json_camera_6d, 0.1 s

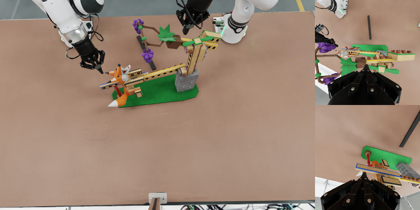R -273 -164 902, 30 64 71, 83 -54 13, 0. L 106 -282 709, -22 40 89, 94 -17 31, 1. Camera 1046, -2 -34 -94
{"right": {"position": [-0.273, -0.164, 0.902], "rotation": [-0.470, -0.547, 0.693, 0.828, -0.544, 0.132], "gripper": 0.000}, "left": {"position": [0.106, -0.282, 0.709], "rotation": [-0.272, -0.900, 0.341, 0.937, -0.167, 0.307], "gripper": 0.001}}

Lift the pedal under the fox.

{"right": {"position": [-0.271, -0.144, 0.903], "rotation": [-0.421, -0.567, 0.708, 0.857, -0.504, 0.106], "gripper": 0.000}, "left": {"position": [0.106, -0.282, 0.709], "rotation": [-0.272, -0.899, 0.343, 0.937, -0.167, 0.306], "gripper": 0.000}}
